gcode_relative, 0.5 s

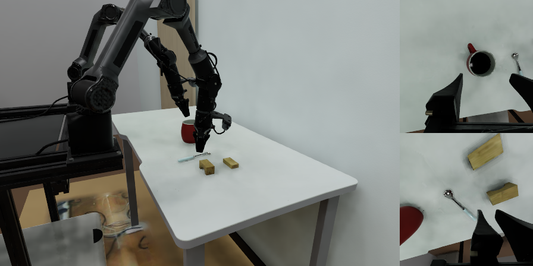R 324 -175 70, -8 9 -99, -52 -85 -4, 31. L 367 66 139, 32 -7 -95, -23 -97 -1, 98. Camera -33 -897 389, 42 85 -32, 90 -44 0

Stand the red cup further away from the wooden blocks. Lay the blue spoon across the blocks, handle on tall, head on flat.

T1 G91 G1 X-30.1 Y29.7 Z-1.1 A-2.6 B-1.6 C20.1 S30.1
T2 G91 G1 X0.9 Y0.4 Z0.0 A-0.1 B0.0 C-0.2 S99.8
